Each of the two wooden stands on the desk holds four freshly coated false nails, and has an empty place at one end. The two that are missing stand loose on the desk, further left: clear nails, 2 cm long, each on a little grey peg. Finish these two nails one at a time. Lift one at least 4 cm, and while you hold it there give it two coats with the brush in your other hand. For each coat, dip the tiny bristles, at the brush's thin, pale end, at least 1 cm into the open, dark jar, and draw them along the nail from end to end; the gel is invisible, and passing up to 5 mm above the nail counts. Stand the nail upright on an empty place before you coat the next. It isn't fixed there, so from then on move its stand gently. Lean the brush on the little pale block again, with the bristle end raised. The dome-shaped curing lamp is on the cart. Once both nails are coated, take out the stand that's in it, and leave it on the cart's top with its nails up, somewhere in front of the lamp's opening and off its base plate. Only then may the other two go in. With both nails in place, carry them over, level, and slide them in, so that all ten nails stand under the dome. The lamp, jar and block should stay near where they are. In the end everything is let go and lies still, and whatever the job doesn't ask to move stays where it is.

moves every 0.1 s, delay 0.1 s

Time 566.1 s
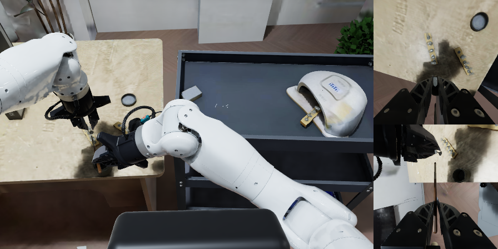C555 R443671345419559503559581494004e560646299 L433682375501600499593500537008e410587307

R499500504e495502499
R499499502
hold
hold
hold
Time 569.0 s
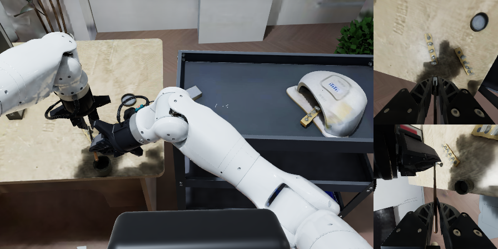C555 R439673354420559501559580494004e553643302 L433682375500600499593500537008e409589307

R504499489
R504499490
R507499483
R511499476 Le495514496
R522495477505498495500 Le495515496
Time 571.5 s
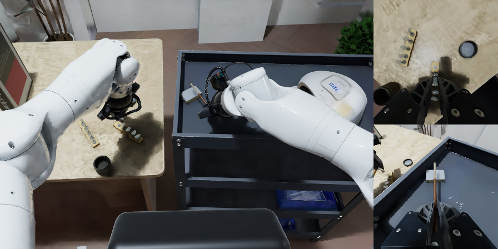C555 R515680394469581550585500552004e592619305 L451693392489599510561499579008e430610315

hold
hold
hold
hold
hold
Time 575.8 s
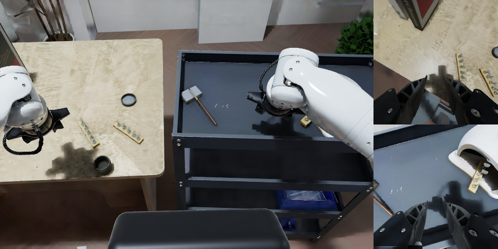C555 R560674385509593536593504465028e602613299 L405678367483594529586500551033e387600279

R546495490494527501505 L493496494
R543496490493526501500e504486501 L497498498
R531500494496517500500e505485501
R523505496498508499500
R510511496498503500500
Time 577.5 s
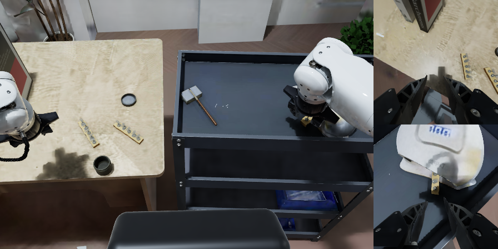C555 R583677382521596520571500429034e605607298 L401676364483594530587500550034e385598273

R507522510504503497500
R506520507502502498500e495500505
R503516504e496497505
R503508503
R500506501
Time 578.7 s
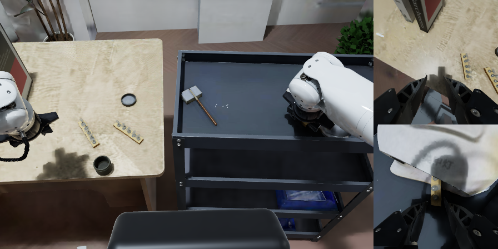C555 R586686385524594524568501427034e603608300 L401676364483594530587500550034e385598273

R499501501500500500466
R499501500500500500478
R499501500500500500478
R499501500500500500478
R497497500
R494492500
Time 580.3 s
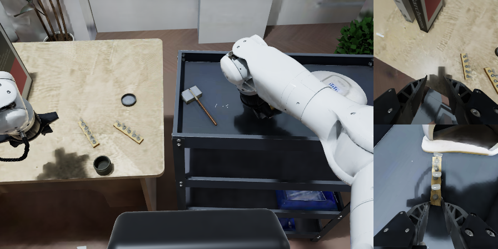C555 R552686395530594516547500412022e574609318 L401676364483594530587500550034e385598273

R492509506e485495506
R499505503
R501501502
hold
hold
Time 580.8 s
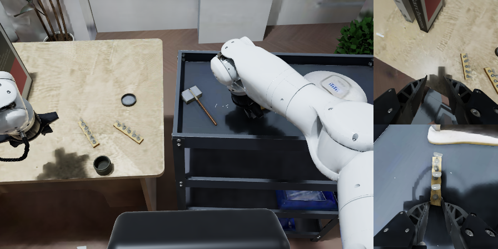C555 R549689397530594516546500411022e567609320 L401676364483594530587500550034e385598273

hold
R500500500500500501514
R500500500500500500511
R500500500500500500508
hold
hold
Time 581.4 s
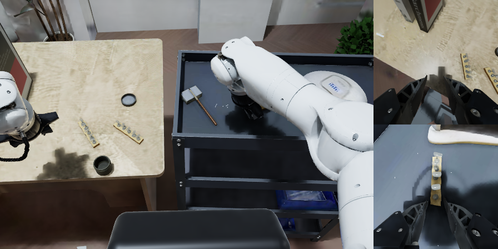C555 R549689397530594516546501411032e567608320 L401676364483594530587500550034e385598273

hold
R497492499
R494484497
R492474498
R492469498
R484471498500492501500
R476476497500484501500
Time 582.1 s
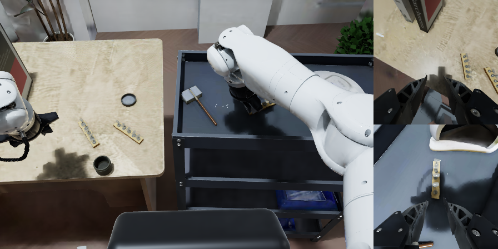C555 R545679395530594517548500413032e569604321 L401676364483594530587500550034e385598273

R465479495501478500500e505482501
R459479495501474500500e502481502
R457484494501472499500
R456490493501473500500
R456494493501473500500
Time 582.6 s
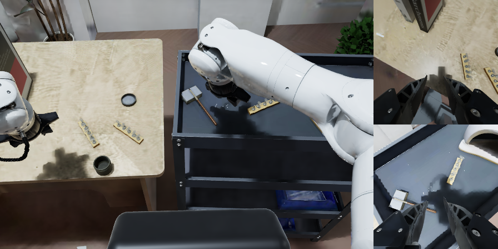C555 R526669393520594528581501441032e571597321 L401676364483594530587500550034e385598273

R458496494501473500500
R456498494501473500500
R454499493501473500500
R453500492501472500500
R454501493501473500500
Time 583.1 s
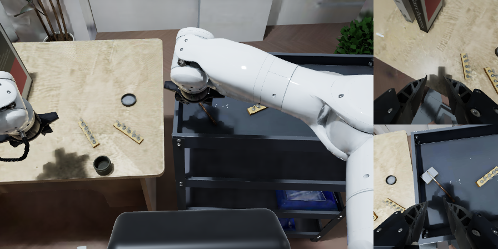C555 R503668389503593536599502487032e566596322 L401676364483594530587500550034e385598273

R457504493501473500500
R460507493501473500500
R462513494500474499500
R462518494500474499500
R464526494501473500500
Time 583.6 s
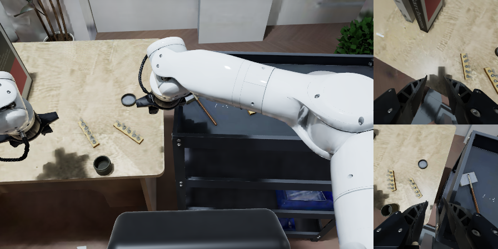C555 R481671385484593534593502538032e558597323 L401676364483594530587500550034e385598273

R467531494501473500500
R472534493500474499500
R475533494500474499500
R483532496500483499500
R490531498500493499500e477506497
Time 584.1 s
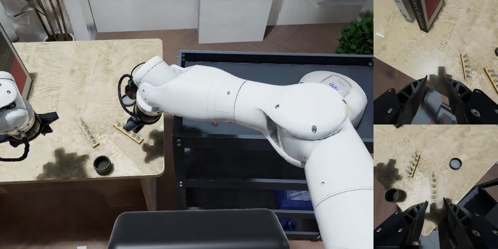C555 R465686382470592524564501576032e548602323 L401676364483594530587500550034e385598273

R495523499e484503498
R500515500
R500507501
R500503500
hold
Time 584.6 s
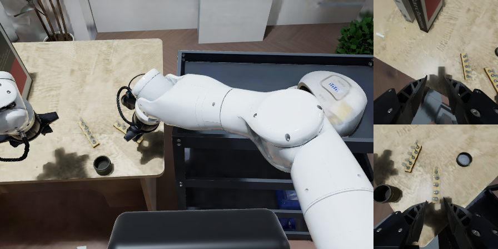C555 R463695382469592523561501579032e541604322 L401676364483594530587500550034e385598273

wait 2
R500506500499500499500
R500512500
R501521499498499497500
R501526499498499497500
R499521500
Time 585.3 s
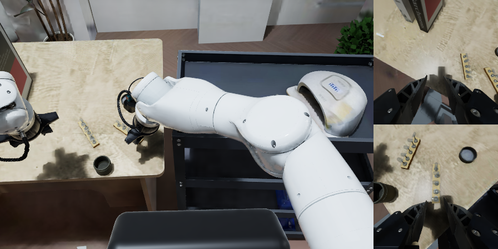C555 R464701382471593521561501580032e538607321 L401676364483594530587500550034e385598273

R499516500
R499510500
R500507499
R499503500
Re495499499
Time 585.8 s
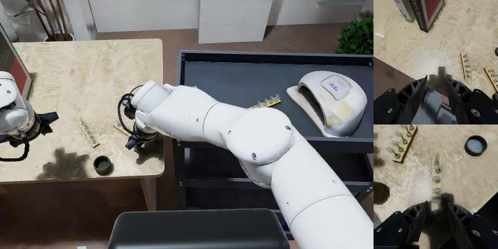C555 R463707382472594521561501580032e533611318 L401676364483594530587500550034e385598273

hold
hold
hold
hold
R501500500499500499467
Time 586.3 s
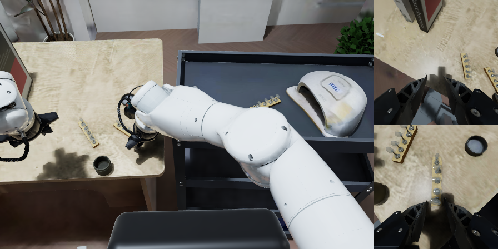C555 R463707382472594521561501580032e532610318 L401676364483594530587500550034e385598273

R501500500499500499467
R500500500500500500479
R500500499500500500479
R500500499500500500479
R500493499
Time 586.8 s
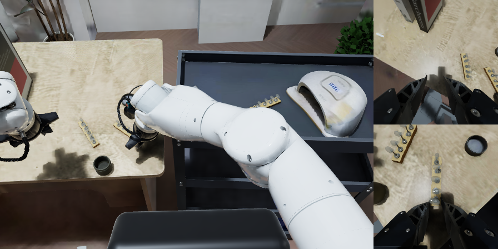C555 R463707382473594521560500580021e532610318 L401676364483594530587500550034e385598273

R500486499
R502471502500502500490
R506460502500504500490
R513456503501512501490
R520458502501520501490
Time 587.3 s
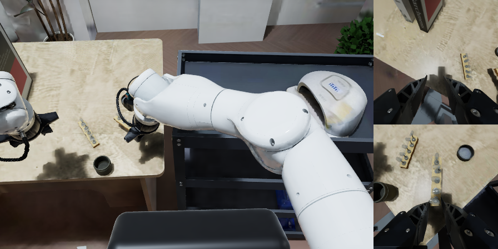C555 R466695382475594522565500576021e539603321 L401676364483594530587500550034e385598273

R524460500500523501490
R524460501500523501490
R527463501501523500490e524478501
R528465501501523500490e522479500
R533471501501523500490
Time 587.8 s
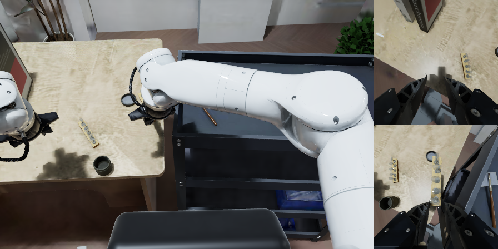C555 R479676382487594530591500541021e554595324 L401676364483594530587500550034e385598273

R534475501501523500490
R538480500501524500490 L506503503
R539484500501523500490 L512506506500499500500
R543490499500523500490 L526511511499498500500
R544493500500524500490 L536516515499497500500
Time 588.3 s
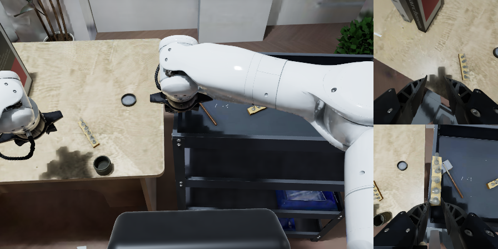C555 R499667383502594534600499499021e565590322 L405677366482594530586500551034e386600276

R546497499500524500490e524505494 L543519517499497500500
R546497499501523500490e524505493 L543519517499497500500
R546499498501523500490 L543519517499497500500
R546499497500524500490 L542520516499497500500
R544500497500524500490 L529522511
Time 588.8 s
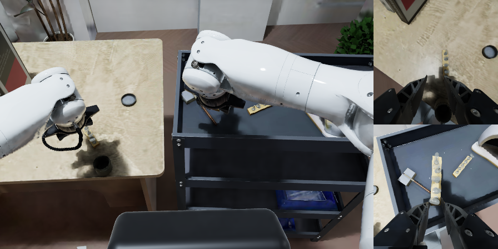C555 R523666383517594531590499456021e576591320 L424686375480594529582500557034e396605292

R542501498500524500490 L516523505
R543504497500524500490 L505519501
R545507498500524500490 L502514500
R545512497500524500490 L500507500
R546515497500524499490 L500503499
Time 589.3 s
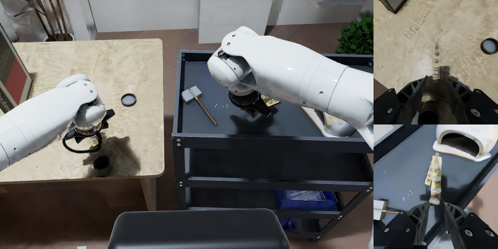C555 R545668382528594521562499422021e584592317 L430694378480594528582500558034e402610297

R541518496500524499490
R536518496500524500490
R524518497499514500490
R516518499499505500490
R507515499
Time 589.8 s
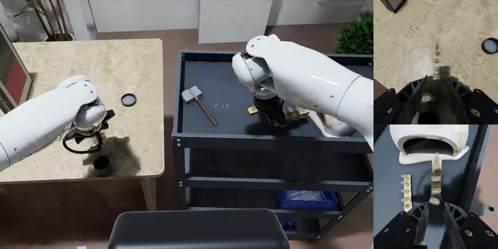C555 R562678381534593511532499405021e587597315 L430695378480594528582500558034e402610297

R503512498
R501506500
hold
hold
hold
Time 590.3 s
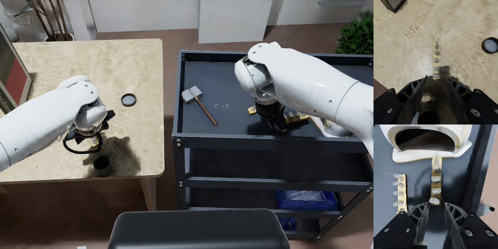C555 R563682381534594510532498405021e587599314 L430695378480594528582501558034e402610297

hold
R505500502501501500490
R510500504
R521501507501502501490
R528502510501503502490
R531502510501503502490 L500506501
R530501510 L501511501
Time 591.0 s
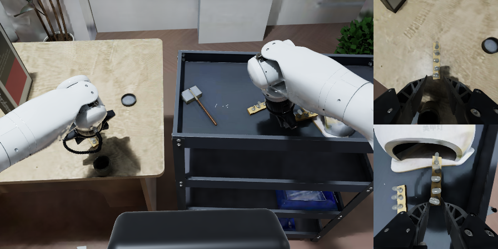C555 R572682384533594511530500405021e589599313 L430695378480594528582500558034e402610298

R530502508 L501519500500499500500
R531502508e505509495 L501524501
R529503508e503510496 L500521500
R526503507 L500515500
R519503505 L500509501
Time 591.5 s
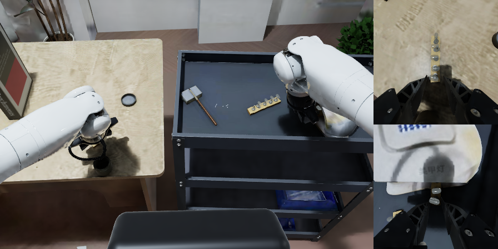C555 R586684389532594511529501404021e592602311 L431704378480594528581500558034e405614299

R513504503 L500506500
R506505501 L500502500
R502505501
R500503501
hold
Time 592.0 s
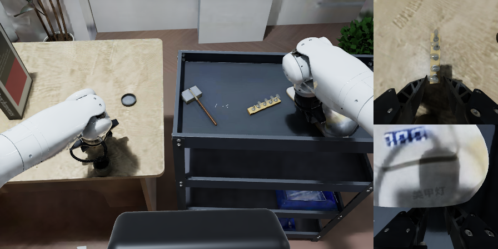C555 R591686390532594510529501404021e592603311 L431706378480594528581500558034e406615299

hold
hold
R500500500500500500514 L500500500500500500466
R500500500500500500507 L500500500500500500466
L500500500500500500480
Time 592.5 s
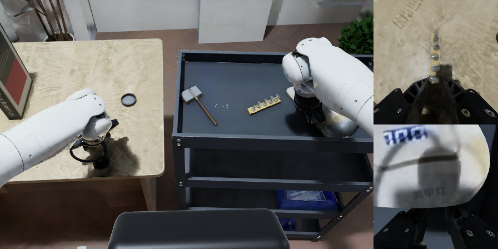C555 R591686390532594510529501404026e592603311 L431706378480594528581500558021e406615299

L500500500500500500480
L500500500500500500480
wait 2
R493498498 L501496501
R486497496 L502492501
R475490494 L510492503500496499490
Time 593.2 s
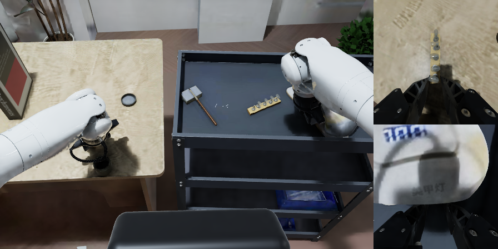C555 R589686390532594510528501404028e592603311 L431706378479594527581501558021e406615300

R468483492 L518494506501494499490
R461482495501492500500 L526497508501494500490
R458483496502485499500 L528498507500493500490
R455486497503479498500 L529498507500493499490
R454488498503474497500 L528498507501493499490
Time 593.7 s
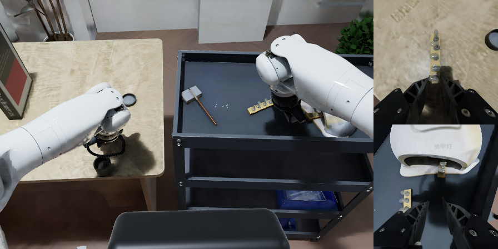C555 R571679387531593517542502409028e592600311 L441705381477594525574500567021e413616304

R452489499503472497500 L520501505500495499490
R452489499504472498500 L514503503
R451490499504471498500 L505505501
R452490498503472497500 L502505500
R452489498503472497505 L500503500
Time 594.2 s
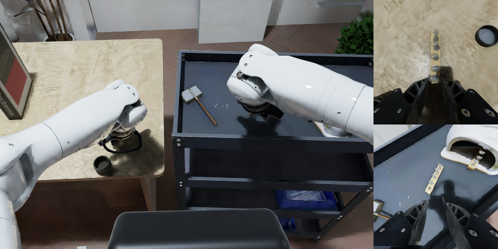C555 R546673386521590537581505441028e591596312 L448706383476594524570500571021e419618308

R452489499504472498505
R452489499504472498500
R452490498504472497500
R452489498504473497500
R453490498503473497500
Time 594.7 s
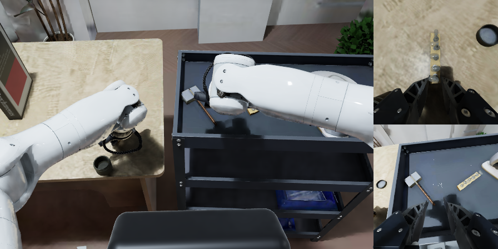C555 R521667386502586550599503490032e587593315 L448706383476594524570500571021e419618308

R464492498503479498500
R476495498502486499500
R489498499501493499500
R497499500 Le500495502
Le500495502
